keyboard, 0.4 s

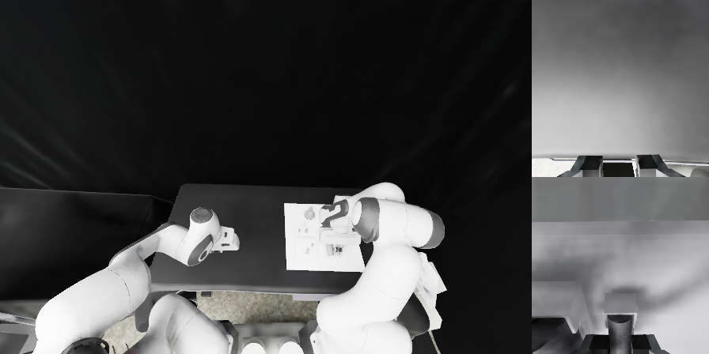R 379 1057 439, -1 78 -62, 100 0 -2, 13. L -199 888 364, 0 100 0, 100 0 2, 21. Camera 1089, 1 75 66, 100 -1 0

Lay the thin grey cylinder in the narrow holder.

R> s1 x13
